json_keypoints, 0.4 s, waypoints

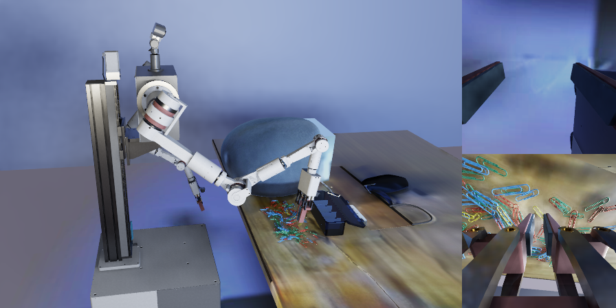R 572 -451 31, -19 -3 -98, 19 -98 0, 12. L 284 431 -336, 30 0 -95, 1 -100 0, 78. Base. Camera 25 -1959 873, 17 92 -34, 98 -18 0
{"right": {"points": [594.6, -446.6, 148.6, 568.7, -435.1, 30.9, 574.8, -466.4, 30.8]}, "left": {"points": [247.5, 431.3, -221.5, 284.2, 382.4, -335.8, 283.6, 480.6, -335.8]}, "base": [0.0, 0.0, 0.000]}

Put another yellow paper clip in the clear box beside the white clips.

{"right": {"points": [593.0, -441.9, 149.8, 566.8, -441.8, 32.1, 577.6, -462.6, 32.0]}, "left": {"points": [247.4, 431.4, -221.6, 284.2, 382.4, -335.9, 283.6, 480.6, -336.0]}, "base": [0.0, 0.0, -0.001]}
